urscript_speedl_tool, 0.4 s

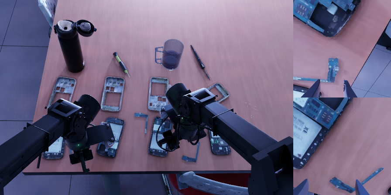R 161 818 331, 1 100 -1, 91 -1 42, 50. L -145 819 290, -1 100 -2, 33 -1 -94, 27. Camera 868, 5 86 51, 100 -6 0

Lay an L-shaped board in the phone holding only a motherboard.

speedl(in_tool([-0.045, 0.014, 0.001, 0.00, 0.00, 0.70]), a=5) # right
rq_move(98) # right
speedl(in_tool([0.000, 0.000, 0.000, 0.00, 0.00, 0.00]), a=5) # left
rq_move(176) # left
